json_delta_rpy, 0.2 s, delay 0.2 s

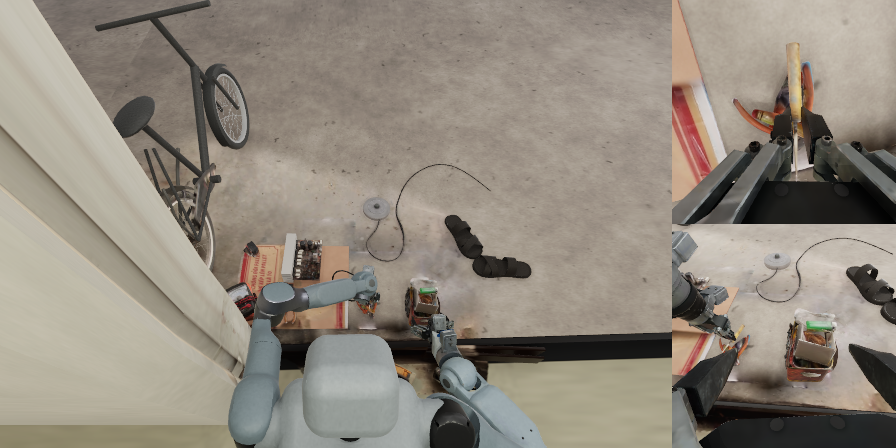R 383 -282 283, 82 9 -57, 12 -99 1, 101. L 530 -105 63, 20 -15 -97, -21 -97 11, 10. Camera -102 11 1548, 57 2 -82, 0 -100 -2

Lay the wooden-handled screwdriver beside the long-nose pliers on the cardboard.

{"left": {"position": {"x": 0.4, "y": 0.6, "z": -0.1}, "grip": 0.00}}
